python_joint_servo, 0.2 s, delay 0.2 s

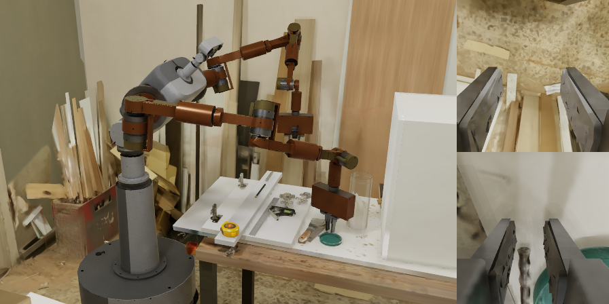R joints 42 77 -20 -38 103 73 -17, 884 -167 16, 0 -1 -100, 85 -52 0, 13. L joints 112 -47 -129 -115 -90 52 -4, 660 313 142, 0 0 -100, -98 -20 0, 29. Base. Camera 997 -1765 877, -28 90 -34, 95 30 0
right.servo_j([0.728, 1.347, -0.352, -0.662, 1.802, 1.280, -0.293])
right.gripper.move(0.013)
left.servo_j([1.957, -0.813, -2.256, -2.002, -1.567, 0.901, -0.069])
left.gripper.move(0.029)
base.move(0.000, 0.000, 0.000)

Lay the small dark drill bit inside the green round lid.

right.servo_j([0.721, 1.348, -0.352, -0.658, 1.801, 1.275, -0.296])
left.gripper.move(0.028)
